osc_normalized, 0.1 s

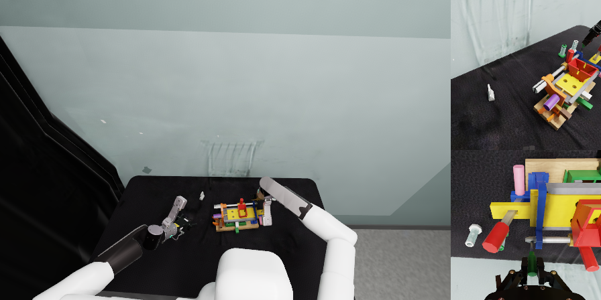R 580 -99 164, 34 6 -94, -16 99 0, 12. L 432 234 178, 66 -42 -62, -54 -84 0, 0. Camera -79 65 1197, 70 2 -71, 5 -100 3

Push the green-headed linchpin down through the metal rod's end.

[0.000, 0.001, -0.015, 0.000, 0.000, 0.000, 1.00, 0.000, 0.000, 0.000, 0.000, 0.000, 0.000, 1.00]
